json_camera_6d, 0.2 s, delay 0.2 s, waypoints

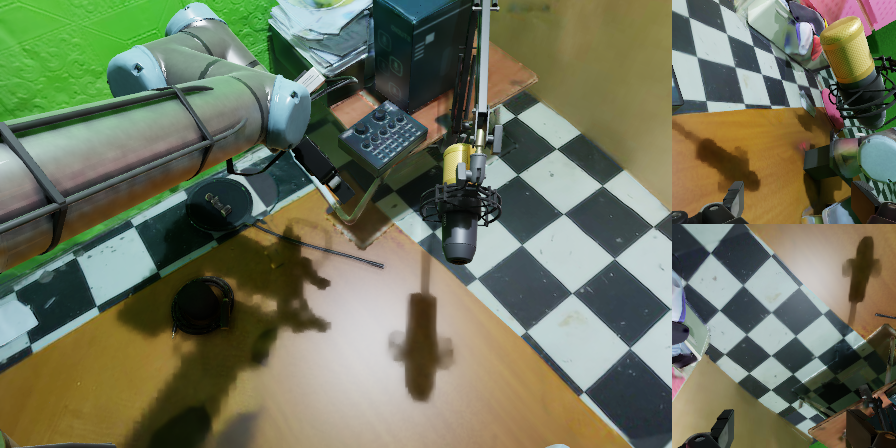R 428 -26 322, 10 3 99, -99 -12 10, 88. L 15 -41 613, 67 71 19, 9 17 -98, 87. Camera 842, -3 -49 -87
{"right": {"position": [0.428, -0.026, 0.322], "rotation": [-0.126, 0.992, -0.020, -0.987, -0.123, 0.100], "gripper": 0.088}, "left": {"position": [0.015, -0.041, 0.613], "rotation": [0.734, -0.677, -0.054, 0.089, 0.175, -0.981], "gripper": 0.087}}

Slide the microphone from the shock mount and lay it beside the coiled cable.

{"right": {"position": [0.428, -0.026, 0.322], "rotation": [-0.126, 0.992, -0.020, -0.987, -0.123, 0.100], "gripper": 0.088}, "left": {"position": [0.094, -0.085, 0.568], "rotation": [0.556, -0.779, 0.291, 0.222, -0.198, -0.955], "gripper": 0.088}}
